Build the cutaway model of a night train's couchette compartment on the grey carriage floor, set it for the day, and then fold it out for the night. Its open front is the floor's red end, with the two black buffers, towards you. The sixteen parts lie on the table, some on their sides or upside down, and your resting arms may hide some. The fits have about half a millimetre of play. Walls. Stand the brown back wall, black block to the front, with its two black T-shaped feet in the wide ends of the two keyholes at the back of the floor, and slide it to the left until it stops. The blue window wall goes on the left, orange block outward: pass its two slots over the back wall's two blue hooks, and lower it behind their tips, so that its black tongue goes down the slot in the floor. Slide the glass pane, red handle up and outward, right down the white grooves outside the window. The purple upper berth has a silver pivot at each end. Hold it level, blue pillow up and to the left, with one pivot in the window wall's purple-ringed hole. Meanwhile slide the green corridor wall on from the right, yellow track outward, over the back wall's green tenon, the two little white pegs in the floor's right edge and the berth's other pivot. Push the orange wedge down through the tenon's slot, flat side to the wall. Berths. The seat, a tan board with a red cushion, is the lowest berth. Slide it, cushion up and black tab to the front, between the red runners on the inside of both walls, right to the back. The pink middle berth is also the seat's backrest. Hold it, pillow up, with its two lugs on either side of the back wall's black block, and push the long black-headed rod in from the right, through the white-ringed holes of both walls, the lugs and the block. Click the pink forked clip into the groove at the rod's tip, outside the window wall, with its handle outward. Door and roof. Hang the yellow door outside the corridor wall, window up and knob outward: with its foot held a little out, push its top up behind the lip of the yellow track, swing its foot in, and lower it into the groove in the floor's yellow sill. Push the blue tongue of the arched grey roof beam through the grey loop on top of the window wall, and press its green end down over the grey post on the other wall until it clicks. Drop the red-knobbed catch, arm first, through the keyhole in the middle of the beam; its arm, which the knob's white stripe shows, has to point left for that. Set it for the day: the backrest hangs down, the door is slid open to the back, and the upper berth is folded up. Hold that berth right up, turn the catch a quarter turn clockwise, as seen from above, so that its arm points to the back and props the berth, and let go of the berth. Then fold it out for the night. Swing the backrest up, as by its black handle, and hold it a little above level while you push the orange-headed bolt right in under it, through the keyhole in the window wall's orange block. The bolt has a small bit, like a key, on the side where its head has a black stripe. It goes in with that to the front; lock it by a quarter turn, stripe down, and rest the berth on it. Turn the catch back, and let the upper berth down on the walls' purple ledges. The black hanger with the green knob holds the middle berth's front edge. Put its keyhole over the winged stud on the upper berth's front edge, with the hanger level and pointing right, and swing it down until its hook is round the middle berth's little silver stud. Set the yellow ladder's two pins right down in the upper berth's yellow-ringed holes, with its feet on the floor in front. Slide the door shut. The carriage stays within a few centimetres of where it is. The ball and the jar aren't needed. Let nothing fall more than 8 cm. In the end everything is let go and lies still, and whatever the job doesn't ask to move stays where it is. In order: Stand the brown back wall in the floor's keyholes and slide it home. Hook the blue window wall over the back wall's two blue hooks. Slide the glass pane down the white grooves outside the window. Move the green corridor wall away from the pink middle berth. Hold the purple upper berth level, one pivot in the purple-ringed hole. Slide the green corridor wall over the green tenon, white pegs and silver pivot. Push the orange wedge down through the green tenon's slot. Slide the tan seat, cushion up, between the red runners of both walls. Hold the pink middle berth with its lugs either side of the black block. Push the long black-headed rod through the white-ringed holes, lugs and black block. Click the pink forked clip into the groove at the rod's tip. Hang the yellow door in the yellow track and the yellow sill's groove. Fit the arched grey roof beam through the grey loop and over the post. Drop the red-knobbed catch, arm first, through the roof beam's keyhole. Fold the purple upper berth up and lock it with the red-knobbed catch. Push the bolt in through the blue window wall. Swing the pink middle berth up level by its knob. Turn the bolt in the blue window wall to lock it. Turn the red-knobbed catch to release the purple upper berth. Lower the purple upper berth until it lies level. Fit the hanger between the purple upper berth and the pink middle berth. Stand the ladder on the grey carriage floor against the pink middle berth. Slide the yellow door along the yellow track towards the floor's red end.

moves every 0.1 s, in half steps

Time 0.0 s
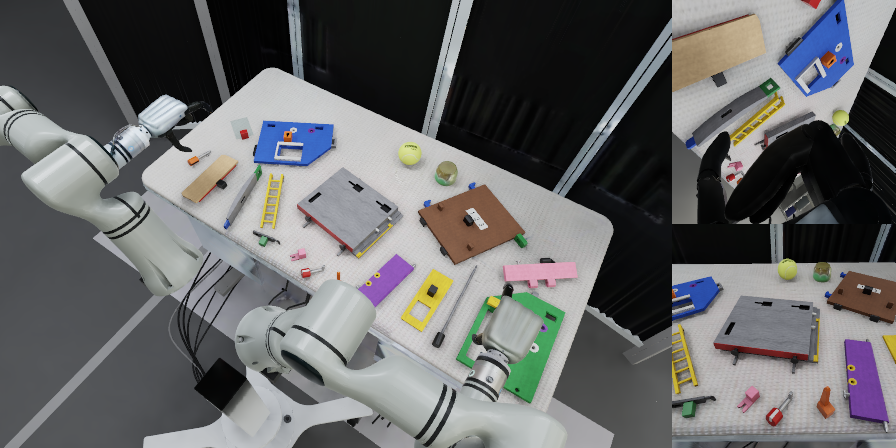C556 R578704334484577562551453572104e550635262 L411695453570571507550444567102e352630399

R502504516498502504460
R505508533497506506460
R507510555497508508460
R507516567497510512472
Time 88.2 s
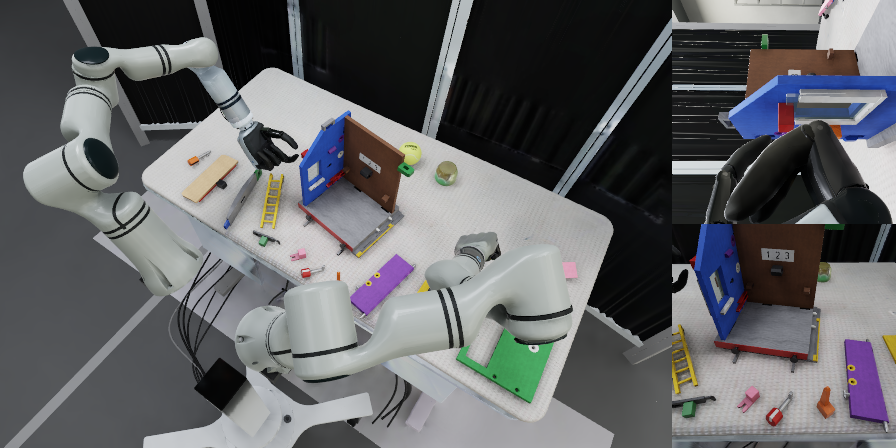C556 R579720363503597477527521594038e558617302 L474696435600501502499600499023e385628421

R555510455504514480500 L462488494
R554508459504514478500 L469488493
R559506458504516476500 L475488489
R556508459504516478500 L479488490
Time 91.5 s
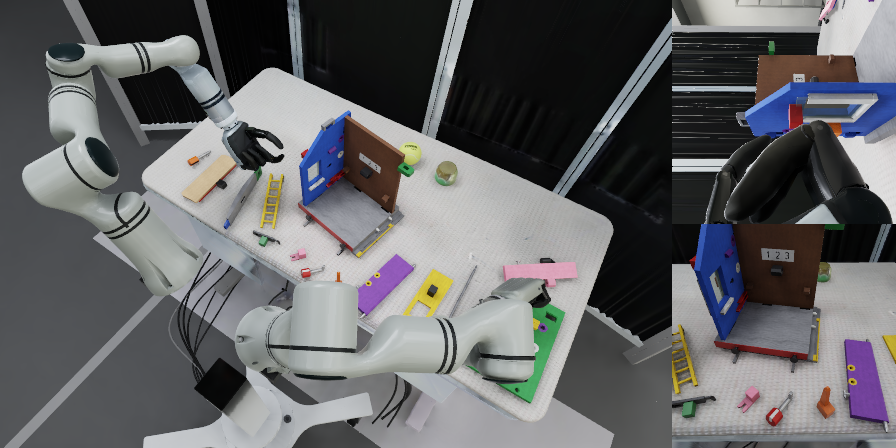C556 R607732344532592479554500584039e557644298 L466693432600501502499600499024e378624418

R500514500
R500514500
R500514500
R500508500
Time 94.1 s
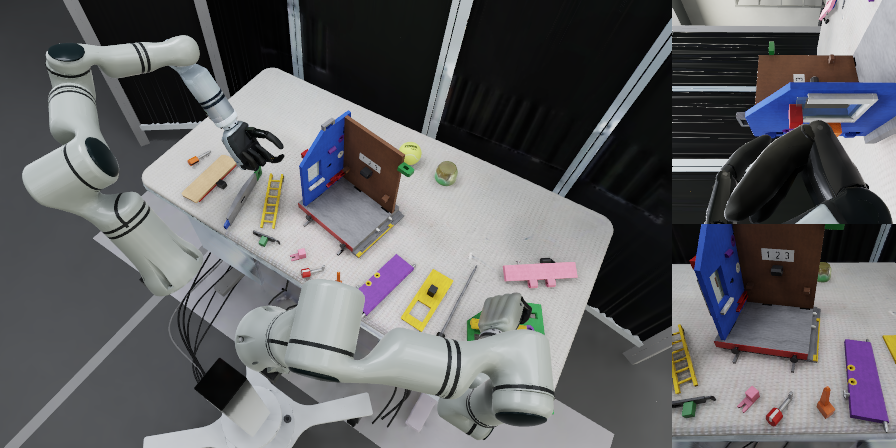C556 R595729335537593496510500599020e558638284 L466693432600501502499600499024e378624418

R470494479500460498490
R470496479500460498490
R466498479500458498490
R468500481500462498490
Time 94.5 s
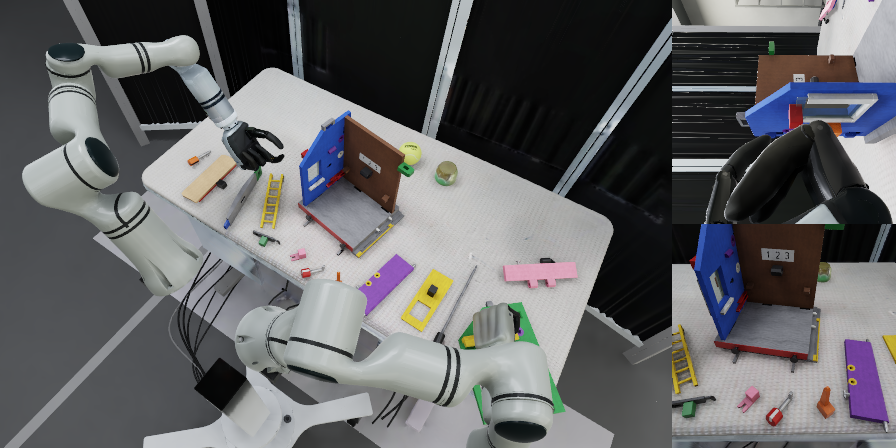C556 R589729331538592507482500598020e557640281 L466693432600501502499600499024e378624418

R472500483500470500490
R477500488500476500490
R483504492500482500490
R486508495500486500490
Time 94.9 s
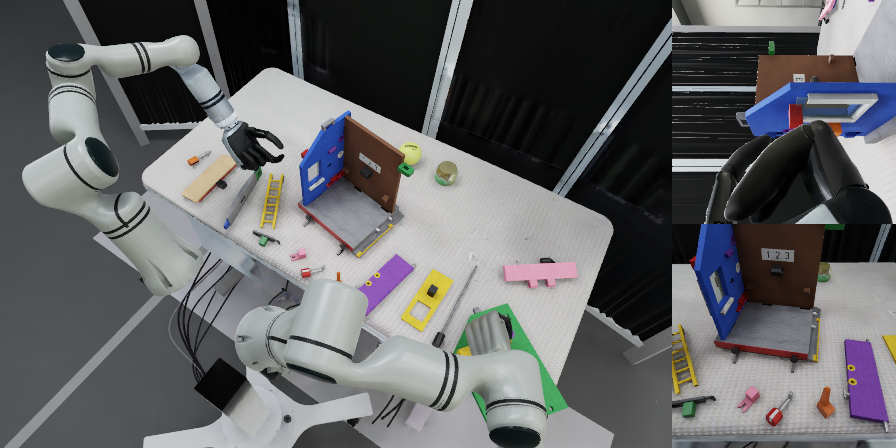C556 R586729328537592512467501594020e556643279 L466693432600501502499600499024e378624418

R488510495500488500490
R490508495500490500490
R492510497
R496512500
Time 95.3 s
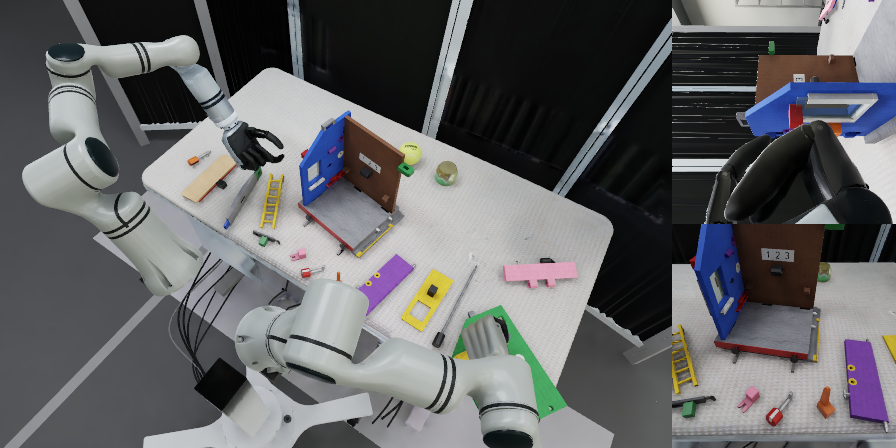C556 R584732327536592514462501592020e554646279 L466693432600501502499600499024e378624418

R498508502
hold
hold
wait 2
R498504502
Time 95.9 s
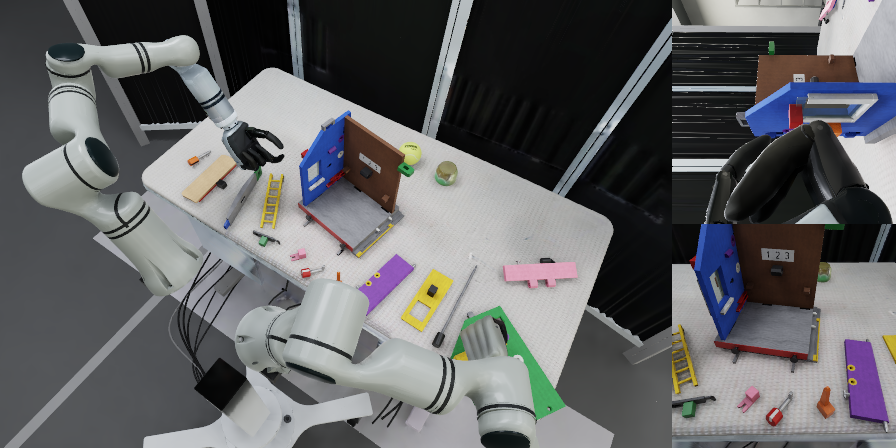C556 R584732327536592514462501592020e554648279 L466693432600501502499600499024e378624418

R498508502
R498512502
R498512502
R498508500
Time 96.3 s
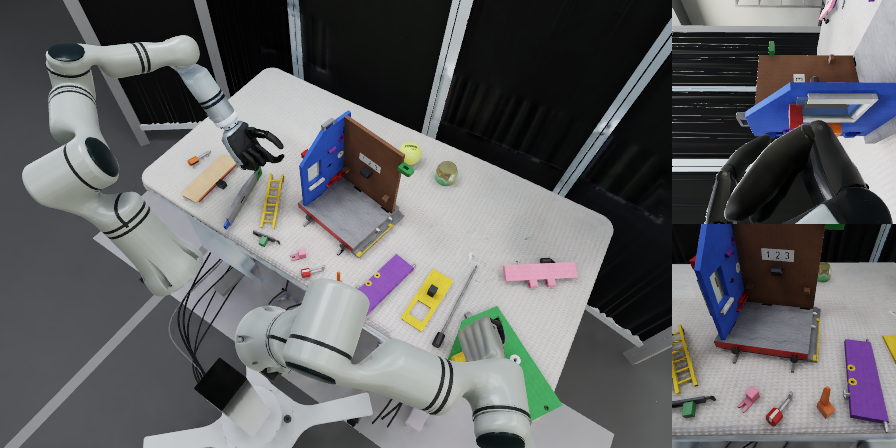C556 R583734328536592515461501592020e553650279 L466693432600501502499600499024e378624418

R500504498
hold
hold
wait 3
R502502500500500502520
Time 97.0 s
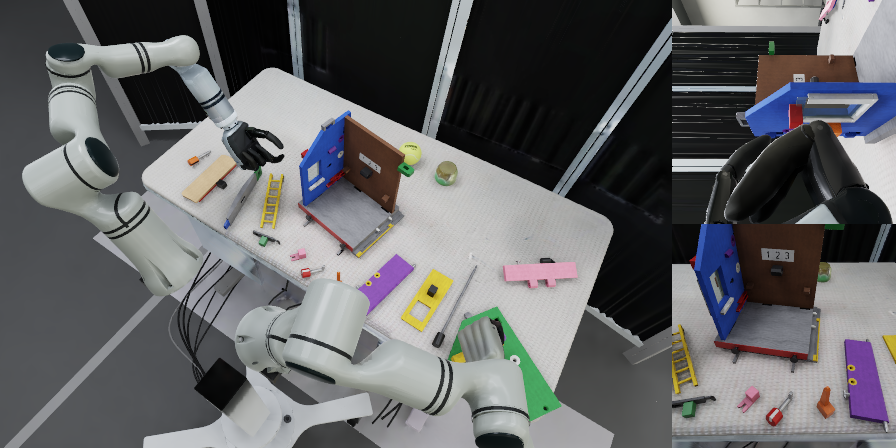C556 R583734328536592515461500592020e553650279 L466693432600501502499600499024e378624418

R502502500500500502520
R500500500500500500515
R498500500500500500505
hold
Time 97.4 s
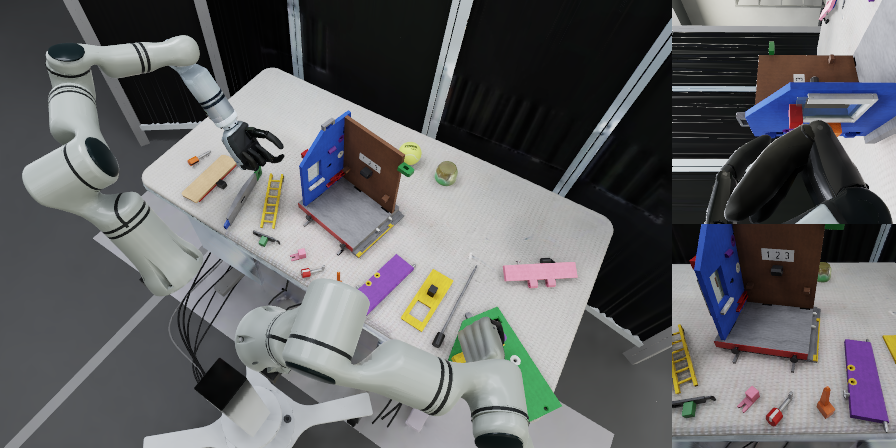C556 R583735328535592514462500592027e553650279 L466693432600501502499600499024e378624418

hold
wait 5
R500490500
R498480500
R485466505500496498500
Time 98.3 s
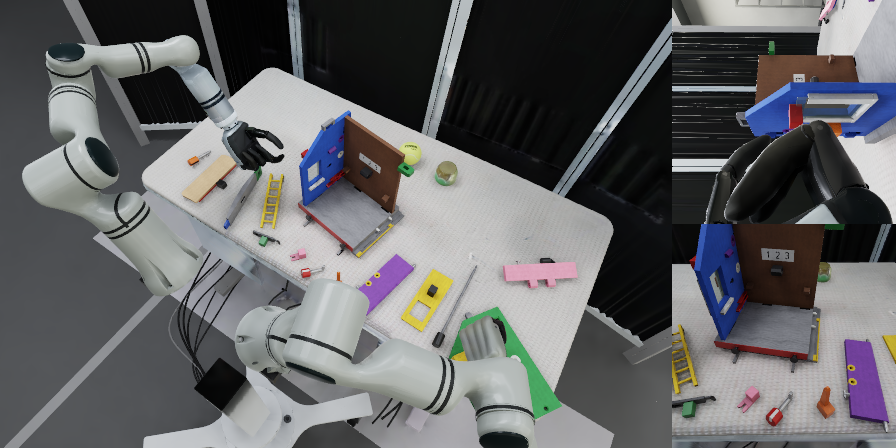C556 R583732328536592514462500592028e554647279 L466693432600501502499600499024e378624418

R473458507500494498500
R454470516502490496500
R439484524505486492500
R441492522502488496500
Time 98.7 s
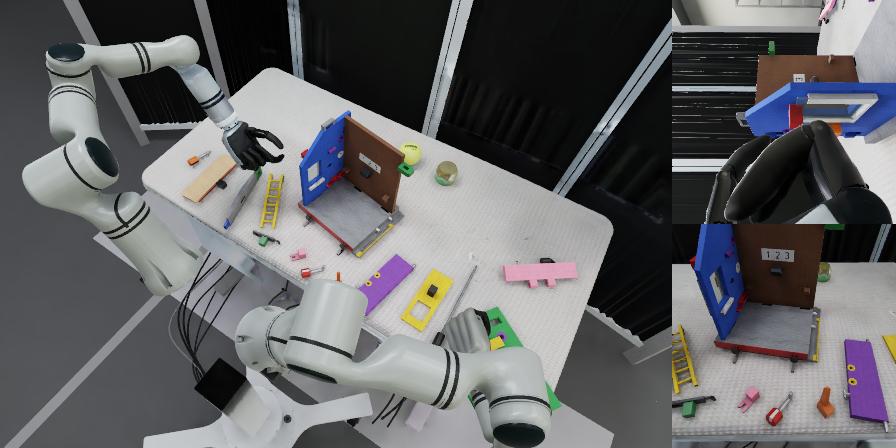C556 R572726331538590519454500589028e556641280 L466693432600501502499600499024e378624418

R445496525502488496540
R439500526503486492540
R429504529505484494527
R452504519502490498513
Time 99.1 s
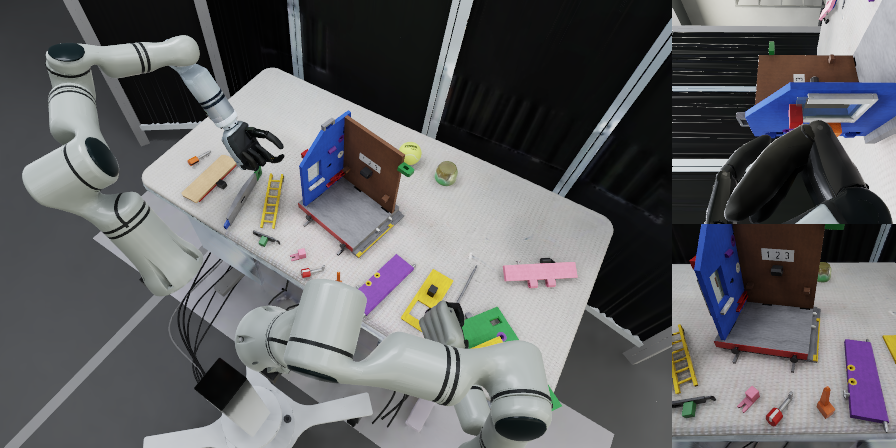C556 R562726336541588525447501585069e557640282 L466693432600501502499600499024e378624418

R454502521502490496507
R441500526503486492500
R427502531505484494500
R452502521502490498500
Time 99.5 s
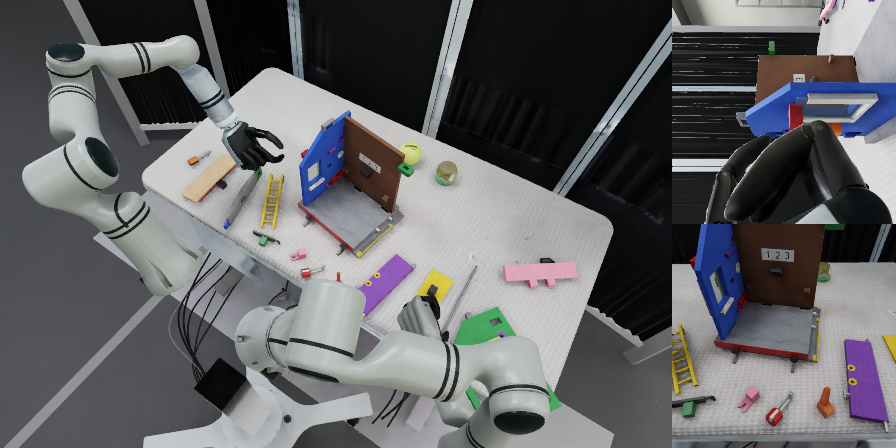C556 R552726340543585530440502580071e557641284 L466693432600501502499600499024e378624418

R453502525504492498500
R446500535507490493500
R432500539507488495500
R455500526502492496500
